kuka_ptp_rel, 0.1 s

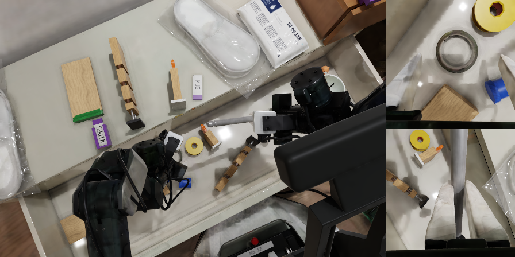R joints 36 106 -40 -41 -3 -54, 335 -77 73, 41 47 -78, 90 -33 28, 14. L joints -19 136 -57 -49 -3 33, 353 147 -128, 29 -32 -90, -73 -68 0, 84. Camera 251 119 762, 17 -7 -98, -40 -92 0

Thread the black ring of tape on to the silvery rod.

R: PTP_REL {A1 0.02, A2 0.01, A3 -0.05, A4 0.21, A5 -0.07, A6 0.03}
R: GRIP(0.0)
L: GRIP(84.7)
